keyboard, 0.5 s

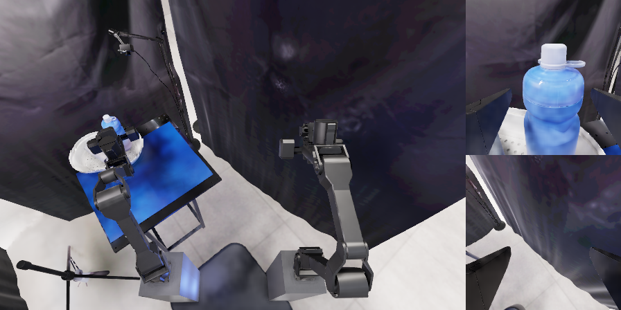R 228 663 479, -2 64 76, 100 2 2, 85. L -513 784 648, -43 4 90, 90 0 43, 86. Camera 951, -1 84 55, 100 1 0

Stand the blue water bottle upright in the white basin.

L> d23 r45 s47
